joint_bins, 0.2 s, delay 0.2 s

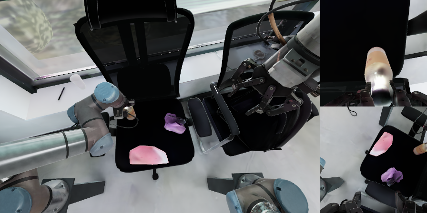R joints 102 -112 87 -66 -79 69, 258 -259 643, -2 17 -98, 83 56 8, 61. L joints 31 -79 118 -137 -73 -61, 454 164 280, 34 3 -94, -7 100 0, 33. Camera 88 -30 950, 47 -2 -88, -3 -100 0

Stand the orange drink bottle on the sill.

128 128 128 128 128 128 178 128 121 117 145 127 132 0
